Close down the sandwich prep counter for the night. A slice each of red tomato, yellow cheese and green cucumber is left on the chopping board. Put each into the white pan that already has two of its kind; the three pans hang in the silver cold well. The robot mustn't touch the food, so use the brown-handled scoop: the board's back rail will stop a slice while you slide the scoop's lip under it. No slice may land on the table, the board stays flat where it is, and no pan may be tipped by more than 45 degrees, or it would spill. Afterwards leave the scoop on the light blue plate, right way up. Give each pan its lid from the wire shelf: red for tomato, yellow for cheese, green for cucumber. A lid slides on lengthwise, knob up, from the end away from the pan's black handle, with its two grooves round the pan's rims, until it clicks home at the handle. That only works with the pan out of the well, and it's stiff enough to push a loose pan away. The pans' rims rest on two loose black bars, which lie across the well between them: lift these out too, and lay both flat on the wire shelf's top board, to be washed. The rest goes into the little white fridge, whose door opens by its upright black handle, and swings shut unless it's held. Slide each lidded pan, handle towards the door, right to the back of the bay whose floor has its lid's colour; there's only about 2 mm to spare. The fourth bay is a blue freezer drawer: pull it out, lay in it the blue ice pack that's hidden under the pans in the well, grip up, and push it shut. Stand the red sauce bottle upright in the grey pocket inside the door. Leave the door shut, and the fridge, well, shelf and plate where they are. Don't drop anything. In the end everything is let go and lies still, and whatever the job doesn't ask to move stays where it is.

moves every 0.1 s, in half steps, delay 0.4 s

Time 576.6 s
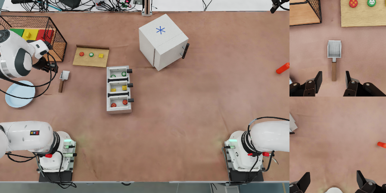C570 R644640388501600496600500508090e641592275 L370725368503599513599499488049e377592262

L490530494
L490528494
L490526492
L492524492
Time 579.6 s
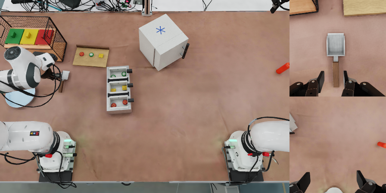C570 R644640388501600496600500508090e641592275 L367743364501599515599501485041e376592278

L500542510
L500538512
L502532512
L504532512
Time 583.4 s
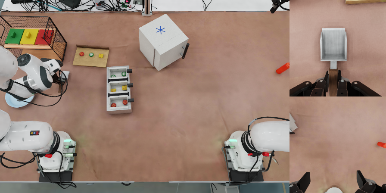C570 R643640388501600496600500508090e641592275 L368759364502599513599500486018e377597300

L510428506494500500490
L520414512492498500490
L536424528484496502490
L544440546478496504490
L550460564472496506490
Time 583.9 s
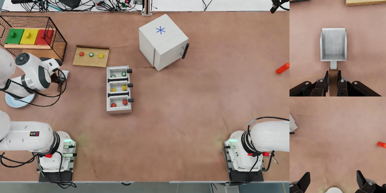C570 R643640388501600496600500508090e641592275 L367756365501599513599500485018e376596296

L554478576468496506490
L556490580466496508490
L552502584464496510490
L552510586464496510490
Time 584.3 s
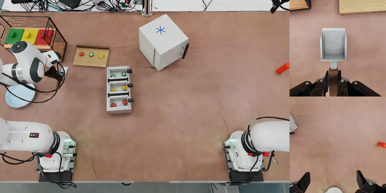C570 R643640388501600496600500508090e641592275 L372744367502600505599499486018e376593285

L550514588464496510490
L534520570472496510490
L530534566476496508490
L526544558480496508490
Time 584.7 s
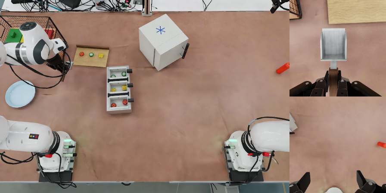C570 R643640388501600496600500508090e641592275 L381738375501600490599497487018e378594290

L524546552480496508490
L518552544484496506490
L514554536490496506490
L508552528492496504490
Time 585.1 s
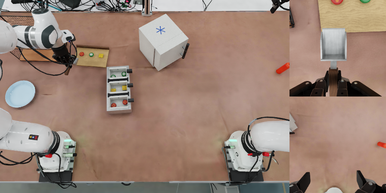C570 R643640388501600496600500508090e641592275 L387737383499598478599498488018e381599302

L506548522494496504490
L506544522496496504490
L506542522496496504490
L506544522
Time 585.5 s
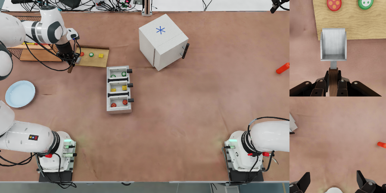C570 R643640388501600496600500508090e641592275 L389741387498596473599499488018e382603310

L506542522
L506538520
L506534520
L506532518
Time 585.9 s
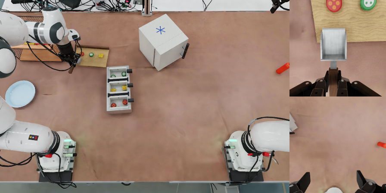C570 R643640388501600496600500508090e641592275 L389744388498596471599499488018e383604313

L506530518
L506530518
L506528516
L504522512
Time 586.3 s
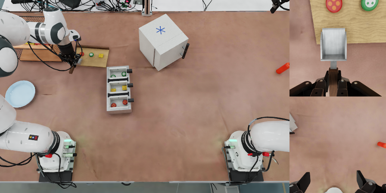C570 R643640388501600496600500508090e641592275 L389745388498596471599499489018e383605315

L502514506
L498504502
L496496500
L496494496
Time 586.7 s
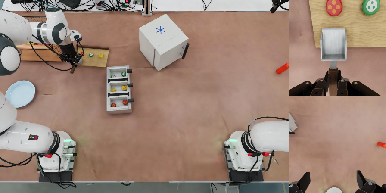C570 R643640388501600496600500508090e641592275 L390748390498595470600499490018e383607317

L496494496
L496494496
L496494496
L496494496
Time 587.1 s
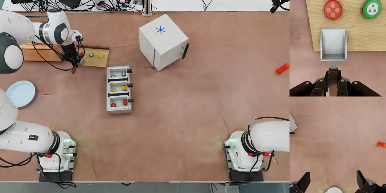C570 R643640388501600496600500508090e641592275 L390750391497595470600500490018e384609319

L496494496
L498494496
L498494496
L498494494
L498496494
L498498492
L498500492
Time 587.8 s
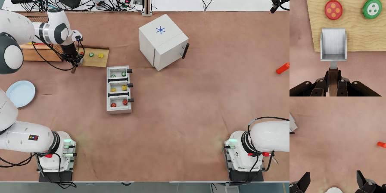C570 R643640388501600496600500508090e641592275 L390750391497595470600500490018e384608319

L498500494
L498500496
hold
hold
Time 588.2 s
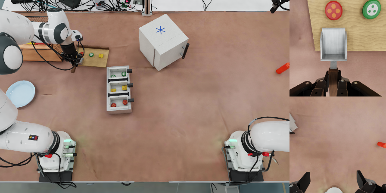C570 R643640388501600496600500508090e641592275 L390749391497596471600500490018e384608319

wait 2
L502508502
L504516504
L504516504
L504514506
L506514520
L508514534
L508514548
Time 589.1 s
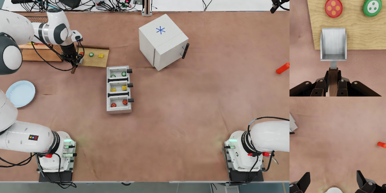C570 R643640388501600496600500508090e641592275 L390749390497595470600500490018e383608318

L510516558498498500490
L510518562
L510520564
L510522566
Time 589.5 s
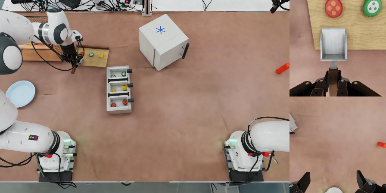C570 R643640388501600496600500508090e641592275 L390749391497595470600500490018e384608319

L510522564
L510522550
L508520546
L508518542
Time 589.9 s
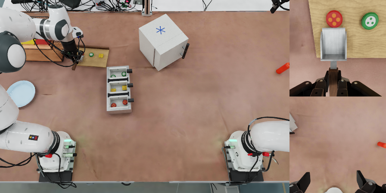C570 R643640388501600496600500508090e641592275 L390748397497595470600501491018e384611322

L508518542
L508516536
L508518534
L508518534
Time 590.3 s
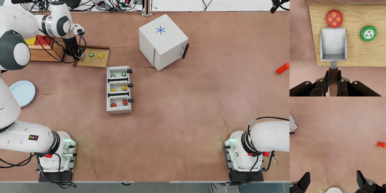C570 R643640388501600496600500508090e641592275 L391749403496595470600501491018e384614325

L508518540502500500490
L508520546
L508520546
L508520546
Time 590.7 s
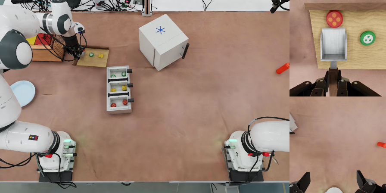C570 R643640388501600496600500508090e641592275 L391749405496595469600501491018e385616327

L508520546
L508520546506500498490
L508520540
L506516520
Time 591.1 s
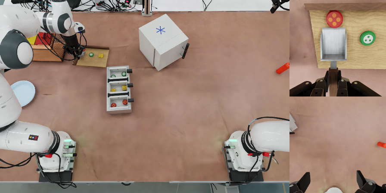C570 R643640388501600496600500508090e641592275 L391749405496595468600501491018e385616328

L504510504
L504504496
L502500492
L502500492
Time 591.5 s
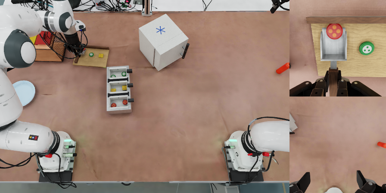C570 R643640388501600496600500508090e641592275 L392750411496596471600501491018e385619330

L502500492
L502500492
L502500492
L502500492
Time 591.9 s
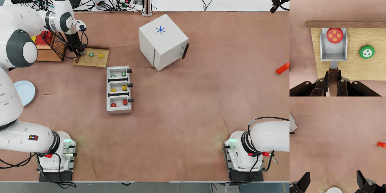C570 R643640388501600496600500508090e641592275 L392751412496596471600501491018e385620331

L502500492
L502498492
L502498492
L502484484516500498490
L500470474532500496490
L498444458536500496490
L496414442532500496490
L494392430522500498490
L492386428516500498490
L498394426512500500490
L506406426510498500490
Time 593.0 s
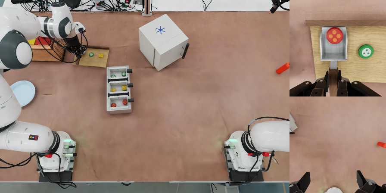C570 R643640388501600496600500508090e641592275 L392751410498598482600500491018e384614325

L520426422508498500490
L532440420506496502490
L546456418504496502490
L554464420504496502490
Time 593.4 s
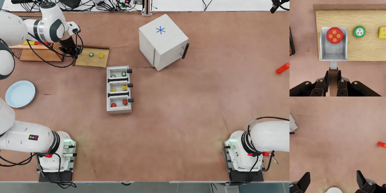C570 R643640388501600496600500508090e641592275 L392738400499599488600500491018e383603310

L558472424504494502490
L558474426504494500490
L558476430504494500490
L560474430504494498490
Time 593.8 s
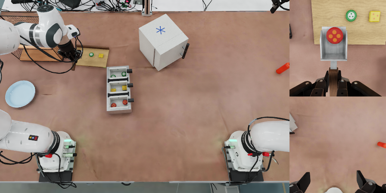C570 R643640388501600496600500508090e641592275 L397732387499599489600500491018e382597298

L562474430504492498490
L566474430504492496490
L566474430504492496490
L566474430504492496490
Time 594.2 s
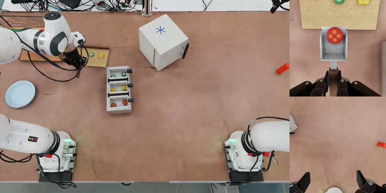C570 R643640388501600496600500508090e641592275 L405731375498599488600501493018e383594290

L566472430504492496490
L568472430504492496490
L568472430504492496490
L568472428504492496490
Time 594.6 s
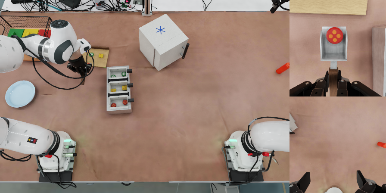C570 R643640388501600496600500508090e641592275 L414731364498599486600502495018e383593283

L568472428504492496490
L568472428504492496490
L568472428502492496490
L568472428502492496490
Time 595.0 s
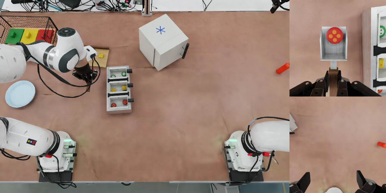C570 R643640388501600496600500508090e641592275 L423731352498599485600502497018e384592276

L570472428502494496490
L570472426502494496490
L570472424502494496490
L570472424500492496490
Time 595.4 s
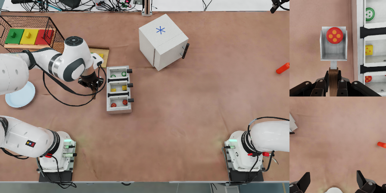C570 R643640388501600496600500508090e641592275 L432731341498599485600502499018e383592270

L568470424500492496490
L568470424500492496490
L570470424500494496490
L570470422500494496490
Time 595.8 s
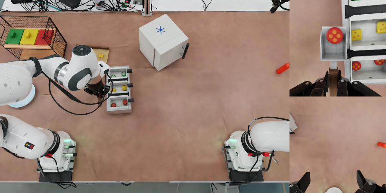C570 R643640388501600496600500508090e641592275 L441730330498599484600502501018e383592266

L570470422500494496490
L572470422500494496490
L572470424498494496490
L572470432498494494490
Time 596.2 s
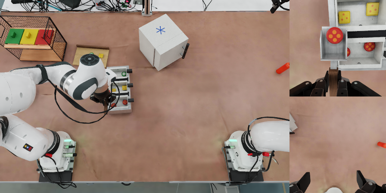C570 R643640388501600496600500508090e641592275 L450730318498599483600502504018e383592263

L564468448498494494490
L554476468486494492490
L544484484476496492490
L536492496466496492490
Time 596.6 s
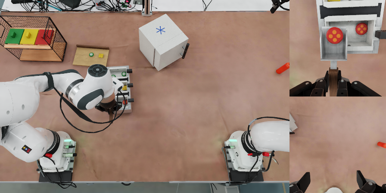C570 R643640388501600496600500508090e641592275 L458730307498598483600503505018e383592261

L532496506460498492490
L532490516456500492490
L532482522454500492490
L534474526452500492490
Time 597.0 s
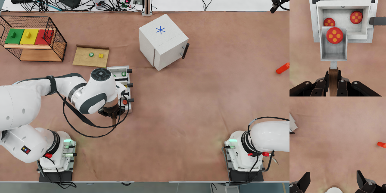C570 R643640388501600496600500508090e641592275 L462730301499598478600502508018e384592262

L534468528450500492490
L534464528450500490490
L534464530452498490490
L532470524464498490490
